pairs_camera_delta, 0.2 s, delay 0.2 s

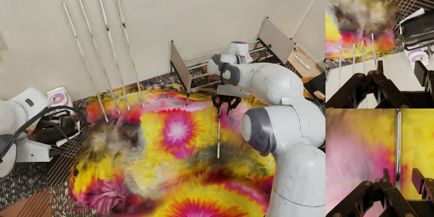R 294 18 1120, -4 84 54, -99 -11 9, 39. L -352 45 734, 2 9 100, -100 1 1, 50. Camera 1009, -1 -55 -84

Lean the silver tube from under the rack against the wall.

R: position x=-6 y=+4 z=+13 rotation rx=-0.8 ry=+0.1 rz=+1.6 grip=-1 | L: position x=+1 y=+6 z=-7 rotation rx=-0.1 ry=+1.6 rz=-0.2 grip=+1
